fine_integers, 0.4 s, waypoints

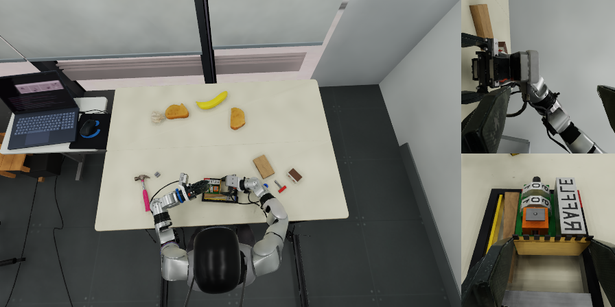R 301 -9 37, 11 87 -48, 99 -12 0, 62. L 284 47 168, 34 -94 1, 0 1 100, 73. Camera 68 -35 1104, 35 -2 -94, -7 -100 0
30103,-898,3724,-16787,-14806,-9968,6194,28389,4689,16841,15455,2775,2743,7253

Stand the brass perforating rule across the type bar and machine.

29975,-663,3250,-16861,-14938,-9904,4990,28400,4703,16835,15464,2775,2749,7302
